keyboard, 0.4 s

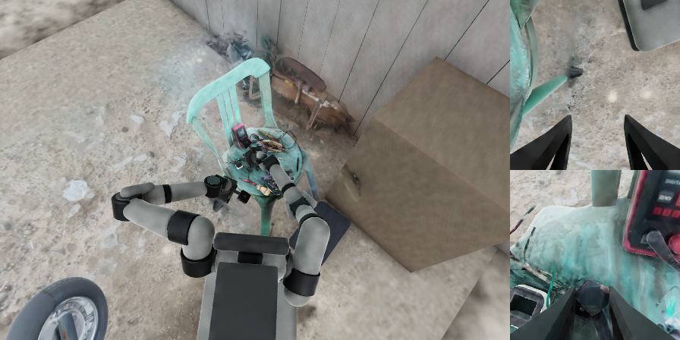R -25 1292 770, -55 70 45, 63 0 77, 27. L -102 1185 500, 1 100 0, -44 0 -90, 43. Camera 1319, 2 88 47, 100 -2 0

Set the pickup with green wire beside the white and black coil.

R> d4 f16 s3 x5
